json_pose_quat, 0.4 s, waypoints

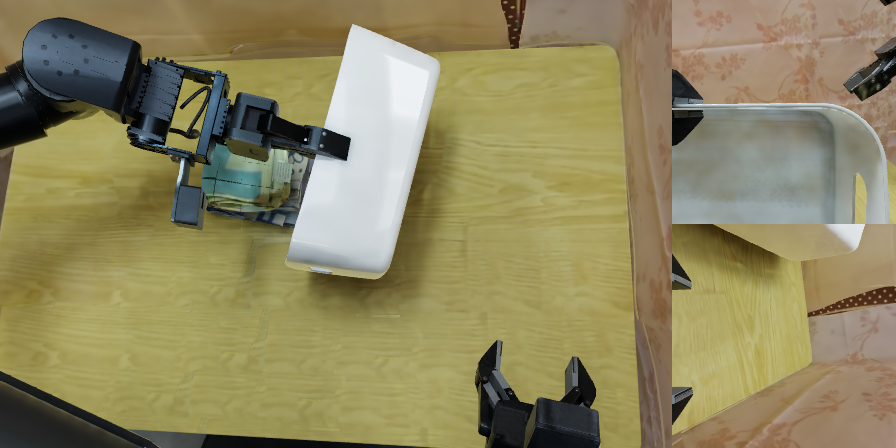R 249 -229 198, 81 13 -58, 15 -99 -1, 72. L 393 52 238, 17 -95 -25, 4 25 -97, 3. Camera 202 -126 871, 16 22 -96, 37 -92 -15
{"right": {"position": [0.249, -0.229, 0.198], "rotation": [0.038, -0.885, -0.066, -0.459], "gripper": 0.072}, "left": {"position": [0.393, 0.052, 0.238], "rotation": [0.077, -0.037, 0.788, -0.609], "gripper": 0.003}}

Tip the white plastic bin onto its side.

{"left": {"position": [0.394, 0.061, 0.206], "rotation": [0.070, -0.077, 0.776, -0.622], "gripper": 0.000}}
